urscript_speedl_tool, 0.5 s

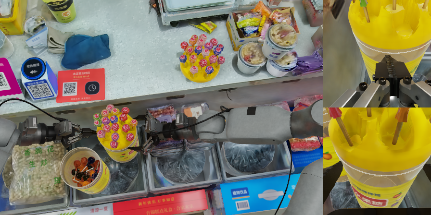R -115 1034 313, -89 44 7, 8 1 100, 100. L -231 1025 314, 82 55 18, 21 0 -98, 0. Camera 925, 0 93 37, 100 0 0

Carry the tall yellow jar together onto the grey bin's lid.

speedl(in_tool([-0.002, 0.000, -0.002, 0.00, 0.00, 0.00]), a=5) # right
rq_move(0) # right
speedl(in_tool([0.000, 0.000, 0.000, 0.00, 0.00, 0.00]), a=5) # left
rq_move(255) # left
